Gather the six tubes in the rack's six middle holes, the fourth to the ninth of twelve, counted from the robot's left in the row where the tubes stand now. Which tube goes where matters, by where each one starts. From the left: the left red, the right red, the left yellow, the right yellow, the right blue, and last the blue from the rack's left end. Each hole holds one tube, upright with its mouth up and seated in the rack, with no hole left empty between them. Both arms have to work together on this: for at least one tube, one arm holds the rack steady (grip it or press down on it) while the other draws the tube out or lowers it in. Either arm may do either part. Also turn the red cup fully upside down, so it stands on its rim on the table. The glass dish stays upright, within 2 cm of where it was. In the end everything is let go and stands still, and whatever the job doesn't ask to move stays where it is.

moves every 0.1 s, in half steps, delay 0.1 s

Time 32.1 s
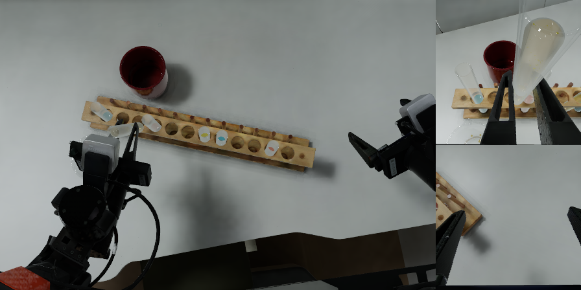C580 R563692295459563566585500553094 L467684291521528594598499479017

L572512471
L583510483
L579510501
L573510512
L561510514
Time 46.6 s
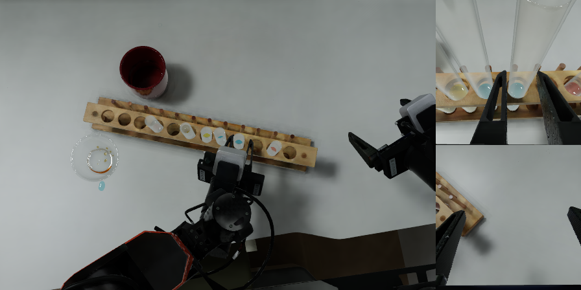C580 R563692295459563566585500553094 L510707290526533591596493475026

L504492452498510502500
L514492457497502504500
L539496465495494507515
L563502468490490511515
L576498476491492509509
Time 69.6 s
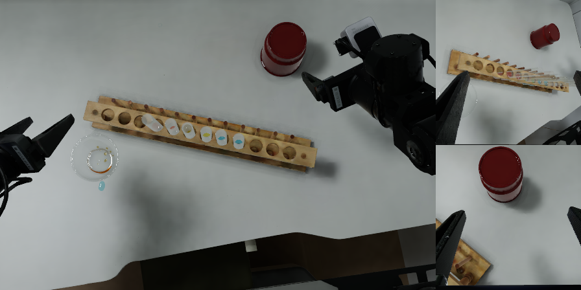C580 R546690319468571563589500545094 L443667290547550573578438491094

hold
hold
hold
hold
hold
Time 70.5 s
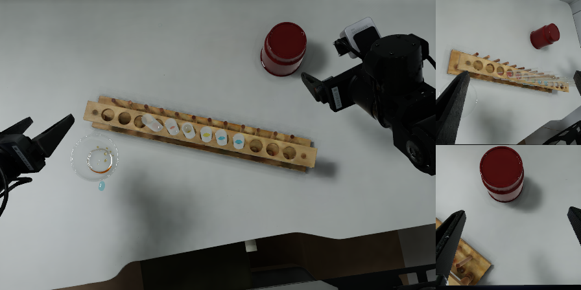C580 R546690318468571563589500545094 L443667290547550573578438491094

done
